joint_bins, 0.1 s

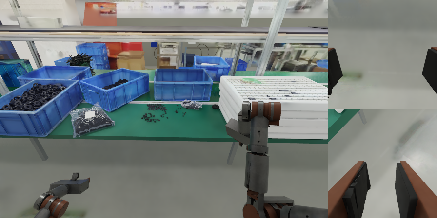R joints -54 102 102 -110 -45 115 26, 656 -364 124, 32 -38 -87, -76 -65 0, 23. L joints -81 -90 91 -99 14 44 -21, 665 462 -161, 74 1 -67, 2 -100 0, 72. Torso joints 387. Base. Camera 144 2 633, 85 0 -53, 0 -100 0

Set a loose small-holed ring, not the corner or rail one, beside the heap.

128 128 128 128 128 128 128 79 128 128 128 128 128 128 128 255 128 132 128 130
